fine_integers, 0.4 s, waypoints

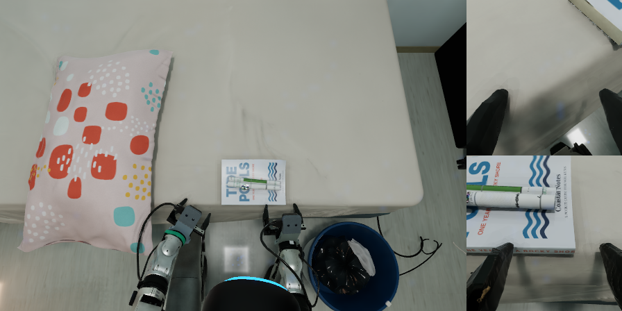R 290 -100 22, 91 19 -37, 18 -98 -7, 77. L 253 154 3, 79 -25 -56, -39 -91 -14, 78. Camera 161 22 915, 29 5 -96, 14 -99 0
29044,-9998,2193,-24720,-1575,-16575,7749,25298,15369,285,26415,-6448,14360,7800

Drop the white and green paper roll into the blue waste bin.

30539,-9542,5410,-26892,-5547,-16227,6811,19447,17910,2911,27073,-9010,16455,7800
